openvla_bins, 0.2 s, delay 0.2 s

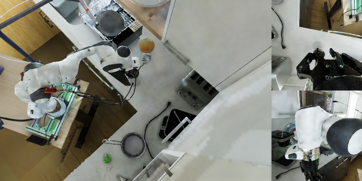R -67 -108 1304, -2 28 96, -79 -59 16, 52. Camera 1450, 0 -28 -96

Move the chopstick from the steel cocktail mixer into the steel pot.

128 128 128 128 128 128 153
